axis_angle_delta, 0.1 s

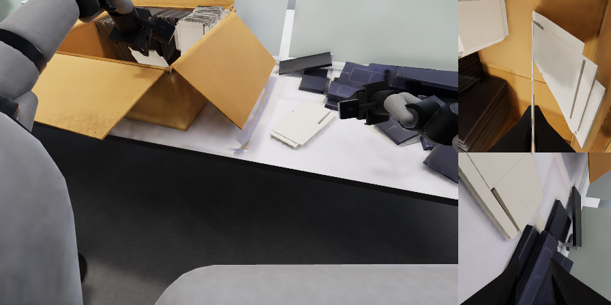R 617 -282 98, 79 25 -56, 53 17 83, 28. L 688 293 223, 44 -4 -90, -85 31 -43, 2. Base. Camera 65 61 471, 70 1 -72, 0 -100 -1

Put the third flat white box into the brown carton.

right rotation: -0.19 0.98 0.08 0.1; gripper: 2.9
left position: 0.0 0.3 -0.4; rotation: -0.16 0.96 0.25 0.7; gripper: 0.0
base: 0.0 0.0 0.0
